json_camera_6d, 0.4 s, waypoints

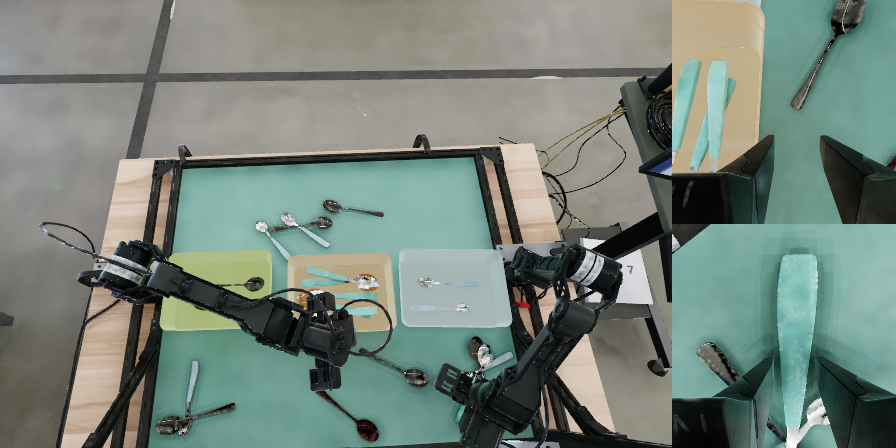R 303 388 892, 2 38 92, -89 -42 19, 27. L 8 260 854, 49 35 80, 7 90 -44, 29. Camera 988, 0 -40 -92
{"right": {"position": [0.303, 0.388, 0.892], "rotation": [-0.457, 0.825, -0.332, -0.889, -0.416, 0.189], "gripper": 0.027}, "left": {"position": [0.008, 0.260, 0.854], "rotation": [0.869, -0.272, -0.415, 0.072, 0.897, -0.436], "gripper": 0.029}}

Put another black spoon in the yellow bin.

{"right": {"position": [0.303, 0.388, 0.893], "rotation": [-0.458, 0.825, -0.332, -0.889, -0.417, 0.189], "gripper": 0.000}, "left": {"position": [-0.108, 0.309, 0.834], "rotation": [0.942, -0.254, -0.220, 0.141, 0.892, -0.429], "gripper": 0.030}}
